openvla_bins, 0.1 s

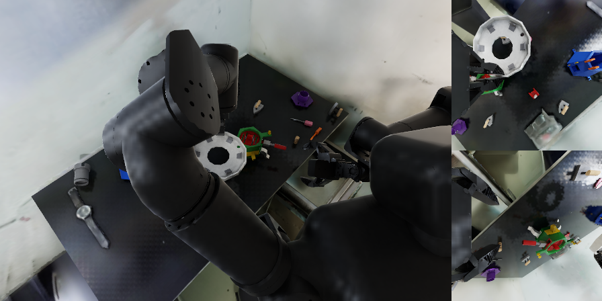R 262 43 864, -46 -4 89, 6 -100 -2, 94. L -17 -61 772, 0 55 83, 5 -83 55, 4. Camera 767, 1 -56 -83

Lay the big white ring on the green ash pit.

128 128 128 128 128 128 255 139 121 133 128 131 133 0
